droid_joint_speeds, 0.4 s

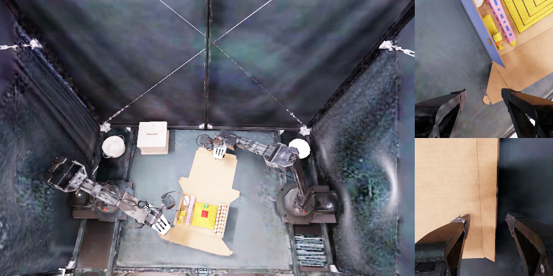R joints -36 31 -5 0 63 -22, 268 -87 21, 0 0 -100, 97 -23 0, 42. L joints -24 -13 39 5 53 -77, -113 193 113, -1 -20 -98, -66 -74 16, 47. Camera -224 7 1250, 43 -1 -90, 1 -100 2

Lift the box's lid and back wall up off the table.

[0.05, -0.04, 0.05, 0.00, -0.01, 0.05, 0.39, -0.24, 0.18, 0.03, -0.11, -0.08, -1.26, 0.32]
